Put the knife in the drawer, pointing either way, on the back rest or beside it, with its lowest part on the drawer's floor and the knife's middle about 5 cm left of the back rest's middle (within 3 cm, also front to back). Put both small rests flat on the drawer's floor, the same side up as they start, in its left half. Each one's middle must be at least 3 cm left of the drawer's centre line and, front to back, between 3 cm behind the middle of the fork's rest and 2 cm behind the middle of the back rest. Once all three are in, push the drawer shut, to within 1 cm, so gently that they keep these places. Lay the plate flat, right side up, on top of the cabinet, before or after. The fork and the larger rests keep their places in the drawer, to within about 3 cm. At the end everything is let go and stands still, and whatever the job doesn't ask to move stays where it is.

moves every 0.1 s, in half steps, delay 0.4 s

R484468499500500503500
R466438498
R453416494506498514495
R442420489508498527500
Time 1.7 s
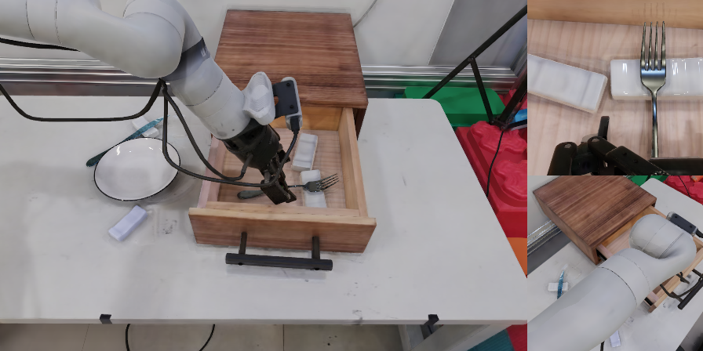C551 R510640360549587511509508401088e386534344

R450434483512502534492
R456454483511502535495
R463472481511502532492
R473480485511502527495
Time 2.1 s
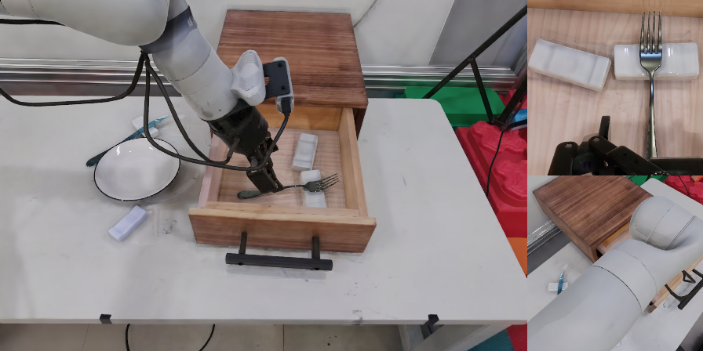C551 R499626358536592514508512401083e388525337

R478486488508502521500
R486492492505502513500
R487496493505502513495
R486496495505502513495
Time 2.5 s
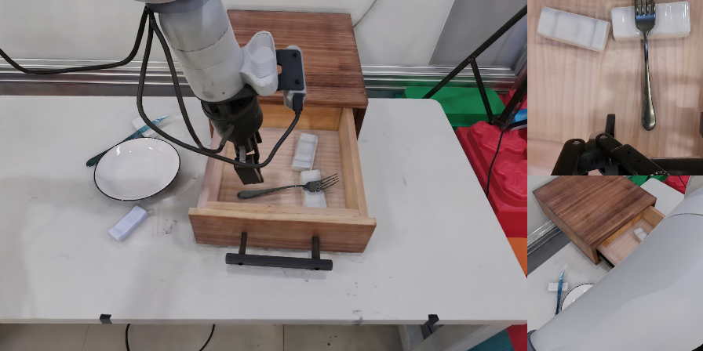C551 R492621355518596520504520402075e396516330

R490496493503502511500
R489496495503500511500
R489496495503500511500
R489496495503502511500
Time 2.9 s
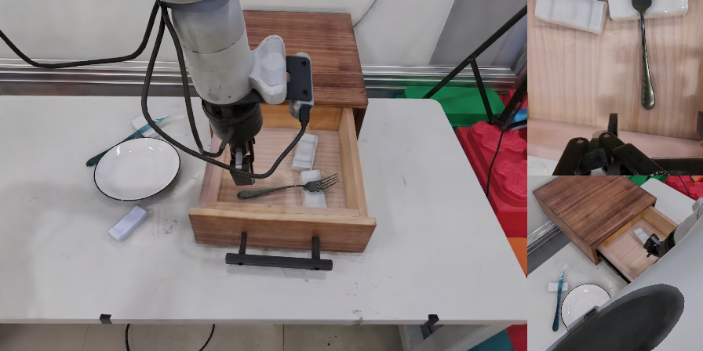C551 R489619354509597523501523403071e403512326

R493496496503502508500
R497498497
hold
hold
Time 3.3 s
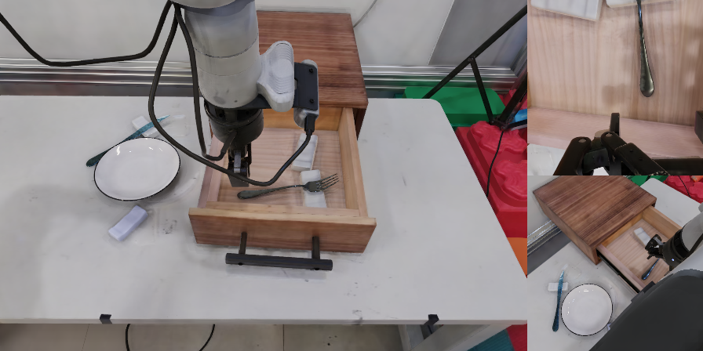C551 R487619353502597525499525403071e407510324

hold
R472502504
R444504507503504500500
R428504509504508498500
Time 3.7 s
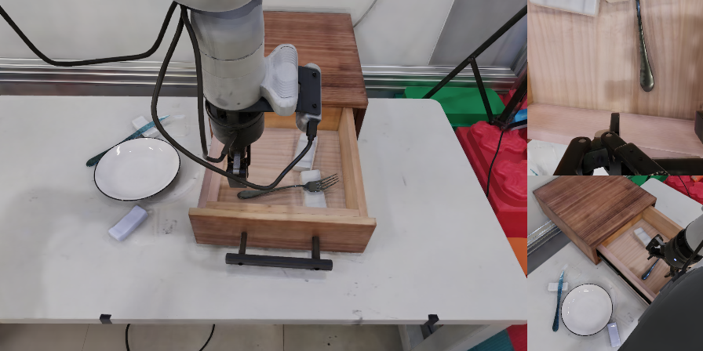C551 R485619352500597526498526403071e406509323

R430504508507510498500
R431508509508514497493
R430510508508518497493
R430512508510520498491
R431512506511522497494
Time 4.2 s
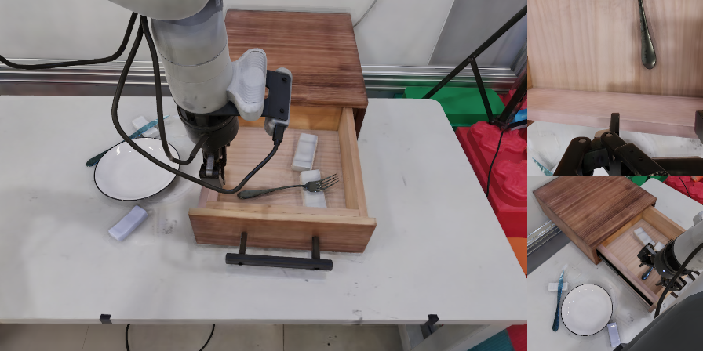C551 R474620354501596529493529404071e395510323

R432512505513524495492
R432512505511522494494
R432514505511522494493
R431514506511524494495
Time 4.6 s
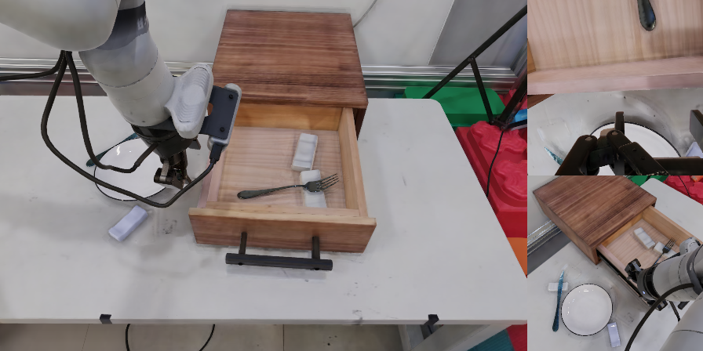C551 R460623355507593535479536409060e376514322

R432514505510524493494
R432514505511522491500
R432514505511520491494
R432514505510522490495
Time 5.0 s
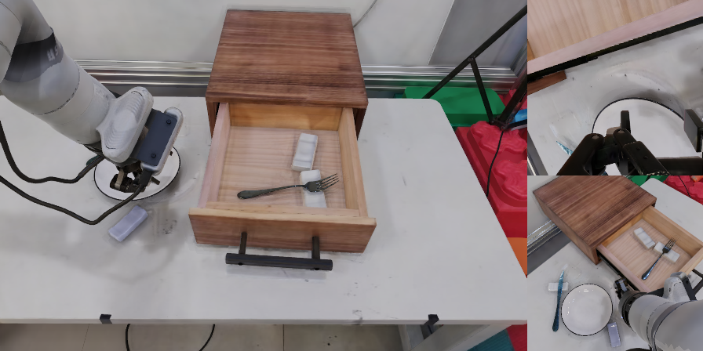C551 R446626356516590541464544418051e353525319

R434512506510522490494
R432514505509522487500e394706455
R429516505509524487495e412734453
R427518505509526487500e439758454
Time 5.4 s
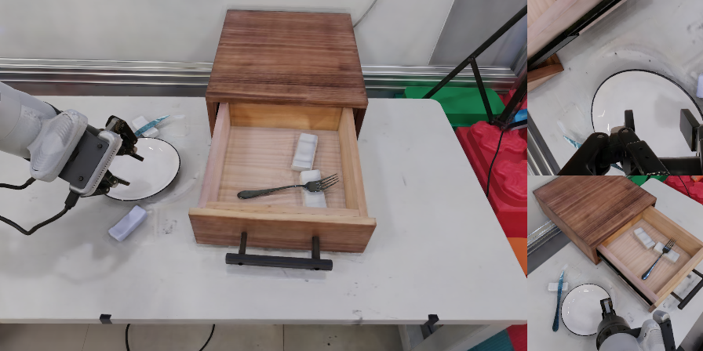C551 R432628357527586544452551428045e329548314

R422520507509528484495e466778454
R417526507509530484500e493782452
R435522502508524486500e504722460
R439524503508526486500e520710461
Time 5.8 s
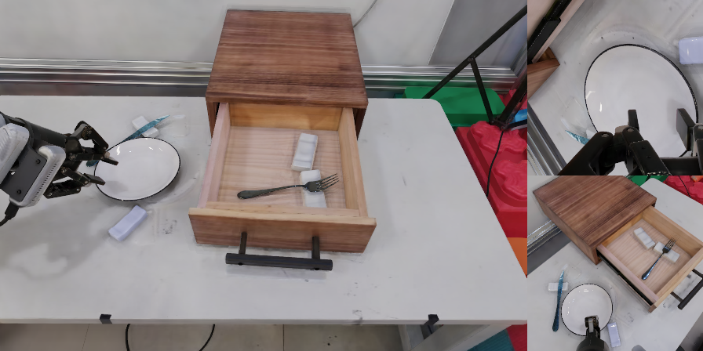C551 R421630359536582544445557439039e314580307

R445526503507524484500e527682462
R449526504505522486500e527650462
R459522503505518489500e520608464
R475524504504514490494e514576467
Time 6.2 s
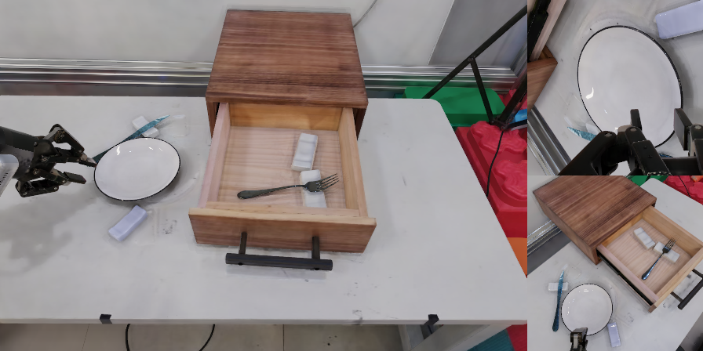C551 R411633360546578542441562449036e311609302

R487524505500508492494
R496520504498506496500
R499514504500506497500
R499514504501504496500
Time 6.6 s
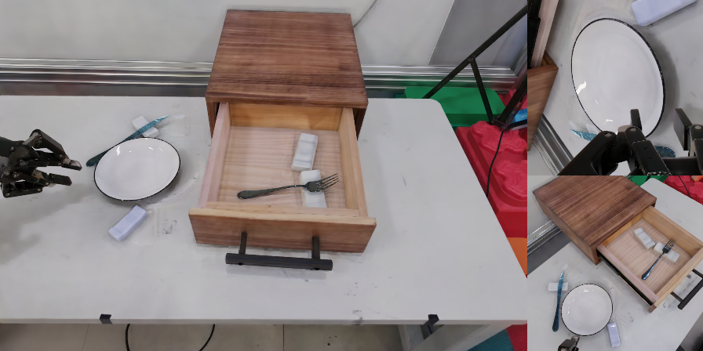C551 R403637361556573539439568460032e314630297

R497514506501504496500e494508475
R499512504500504497500e491502472
R496514502499504499500
R499508501
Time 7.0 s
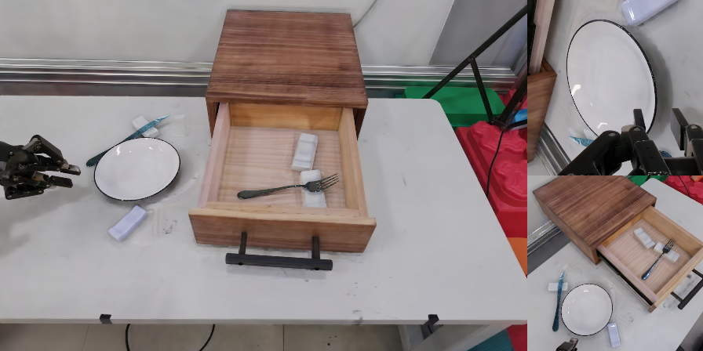C551 R403639362559572537439570462030e315635293

hold
hold
hold
hold
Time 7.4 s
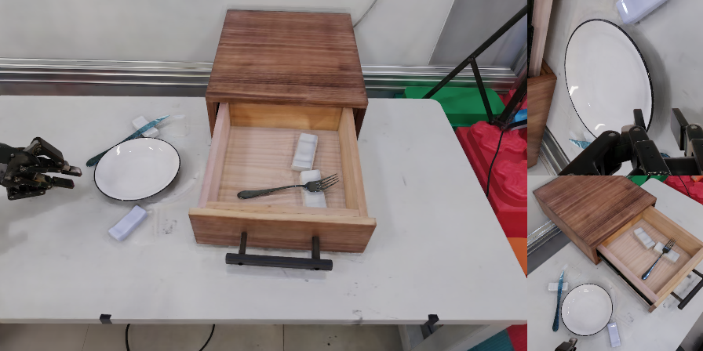C551 R402641362561571536439571464030e315636290

R510512504
R522524509
R524530509
R520526511
R519524509
R519522509
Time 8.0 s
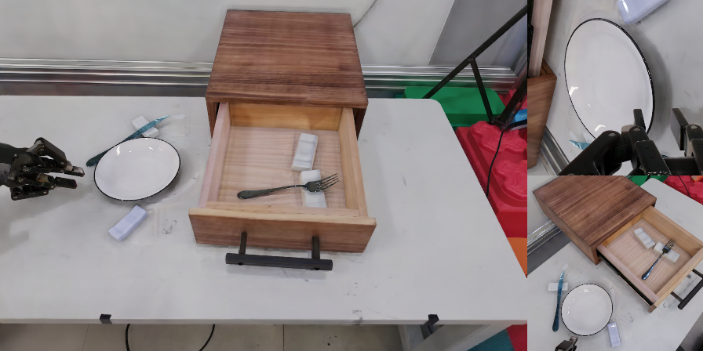C551 R405643364561570536439571464030e315637290

R519522509
R519522509
R511514505500500500470
R504506501500500500470
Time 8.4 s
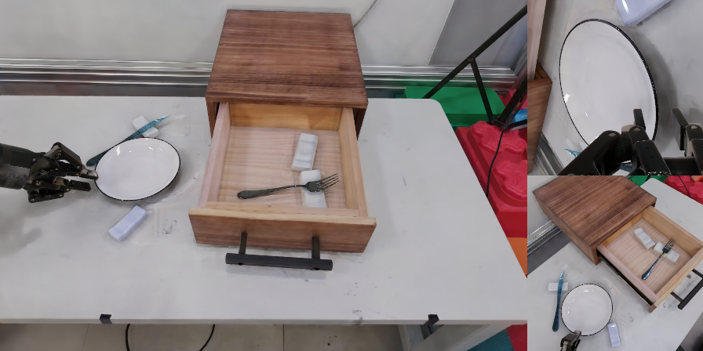C551 R409648366561570536439571464030e315637289

R500500500501500501482e494492497
Re494492497
hold
hold
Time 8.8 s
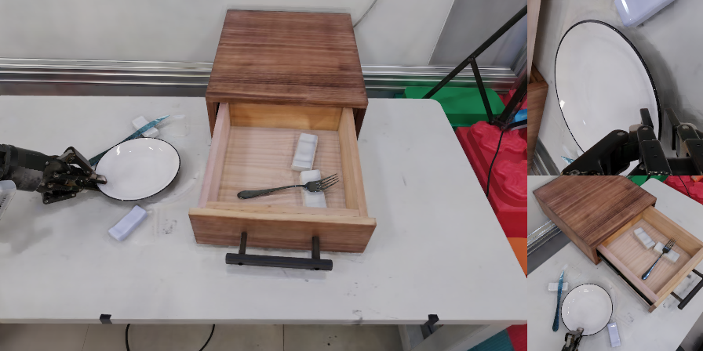C551 R411651367561570536439571464004e315638289

R504474501
R507446501
R523412513501498499497
R535396527
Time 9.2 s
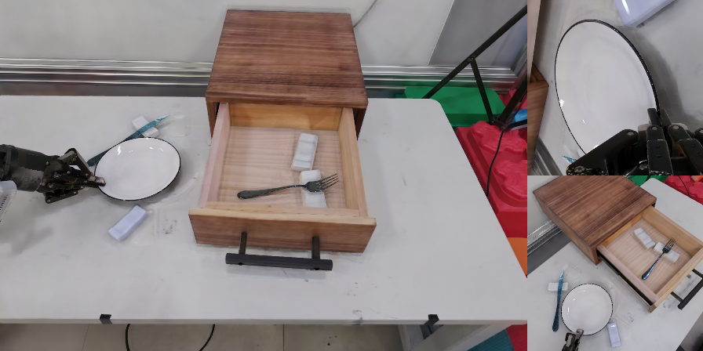C551 R411651367561570536439571465004e314635290

R547394538504498501497
R551400542
R558406546503498503497
R561410549501496501497
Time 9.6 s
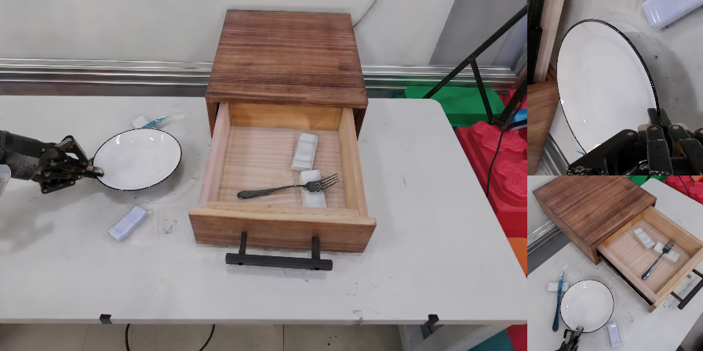C551 R416635370561571536440571462004e312618297

R562420550501496501497
R561428549501496501497
R558444543
R554454539501498501497
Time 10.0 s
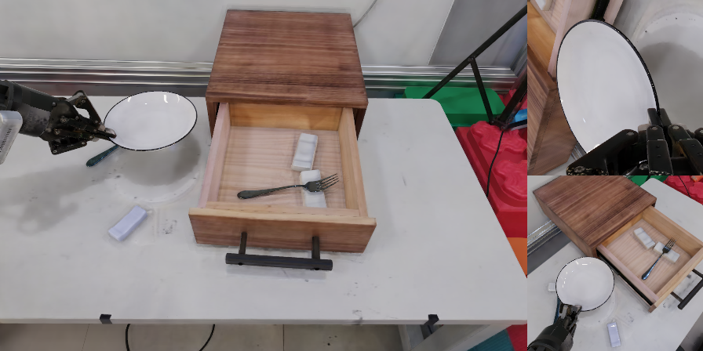C551 R426619378560571538441571461004e311594305

R552466538501496501497
R554468536
R556472536501498501497
R558474541
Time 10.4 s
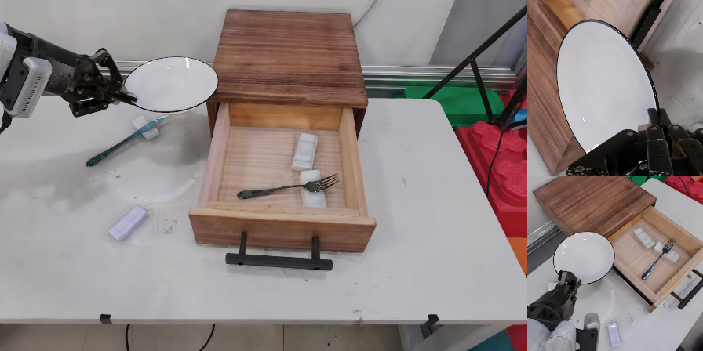C551 R437607386558571540442571460004e317571312

R561480540500498500497
R561484540
R561488538500498500497
R562492539503496500497
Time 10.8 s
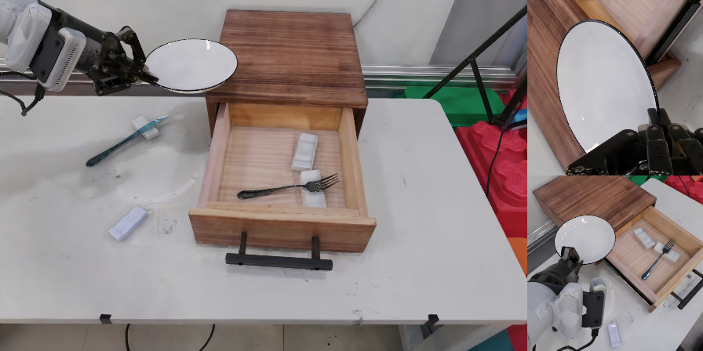C551 R448601395557571541443570458004e327557318

R564496540
R562500539500500500497
R562502539500498500497
R565502539
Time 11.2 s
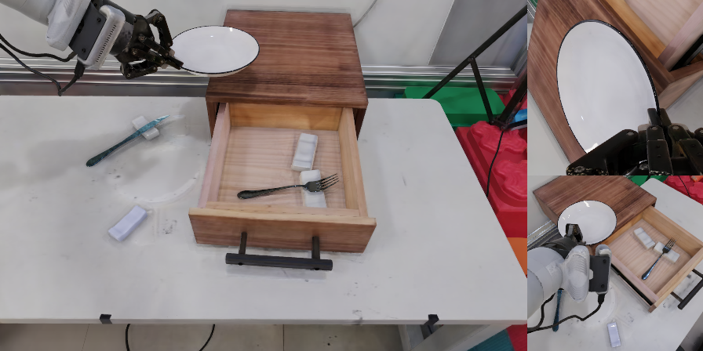C551 R458600402556571543444571456004e335548324

R566506537500498500497
R563510538
R562516536501498499497
R561520535
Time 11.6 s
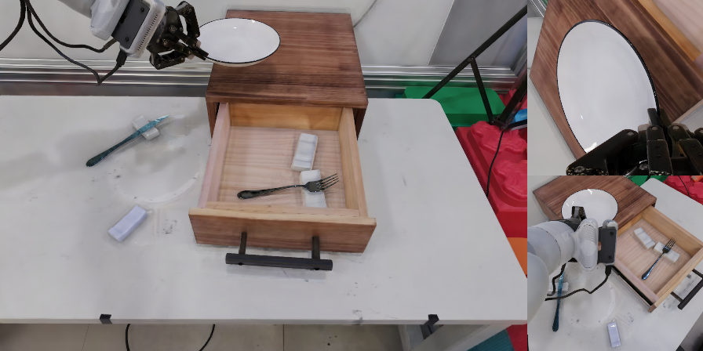C551 R469600411555571544444570456004e346543330

R539516520
R529524513
R527526515500498500497
R527530515
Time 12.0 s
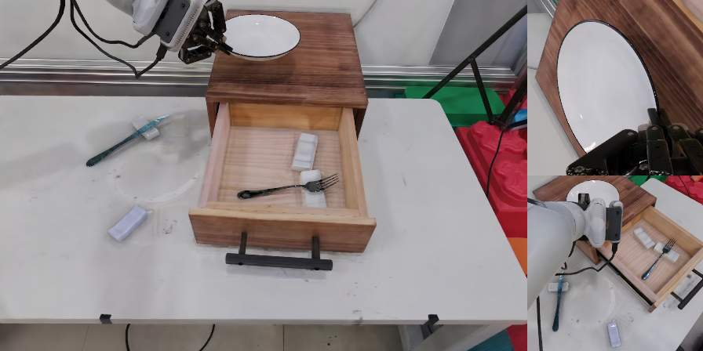C551 R480603418554571545446571455004e357540336

R520516508
R511514502
R507516501
R507518498
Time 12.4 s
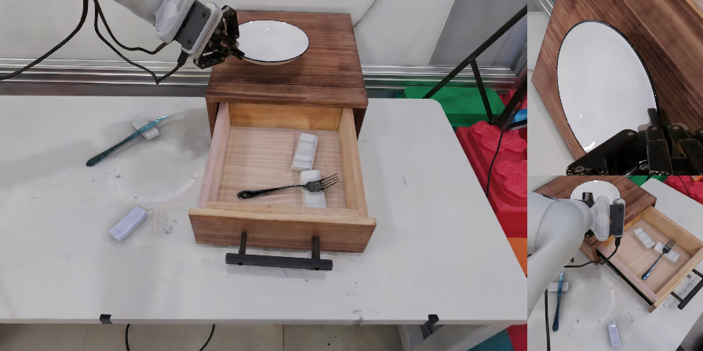C551 R484609421553571546446570454004e362540339

R506514500
R506510500
R506508500
R506508500
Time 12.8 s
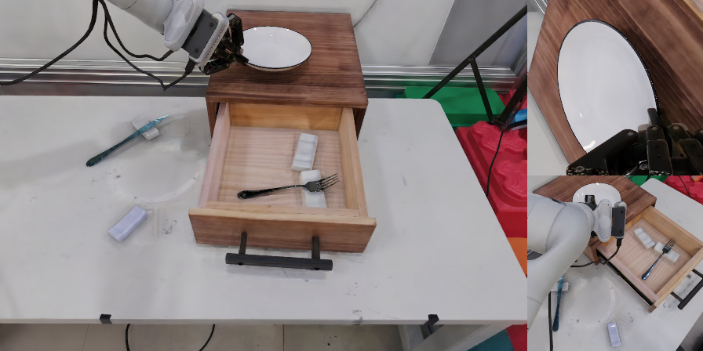C551 R485613422553571546446570454004e363541340

R506508500
R506506500
R504504498
R504502498
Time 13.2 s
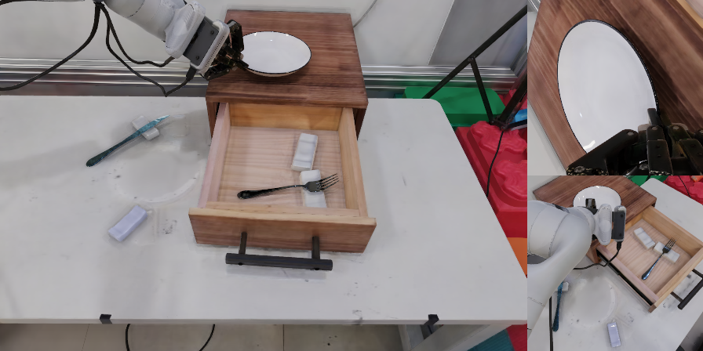C551 R485615422553571546446570454004e363542341

R504502498
R504502498
R504502498
hold
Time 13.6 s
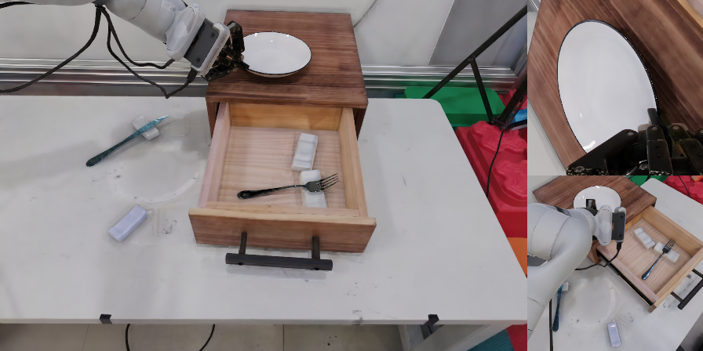C551 R485616422554571546446571454006e363542341

hold
hold
R500500500500500500521
R500500500500500500521
R500500500500500500516
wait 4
R488484489497508503500
